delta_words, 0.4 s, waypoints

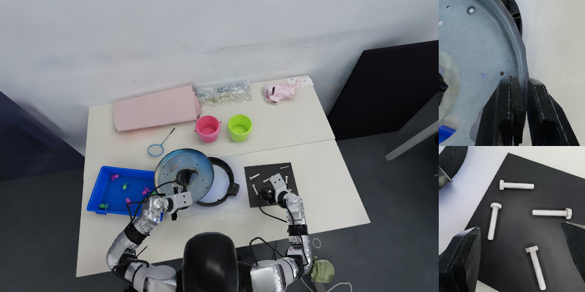R 186 995 295, -41 69 59, 84 5 54, 72. L -130 922 210, 58 79 21, 19 12 -97, 7. Camera 1061, -1 90 44, 100 2 0

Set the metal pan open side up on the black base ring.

R right 32 down 16 away 30 tipnear 1 cw 10 tipright 3 close 6 L right 58 down 39 away 10 tipaway 1 cw 16 tipleft 1 close 7
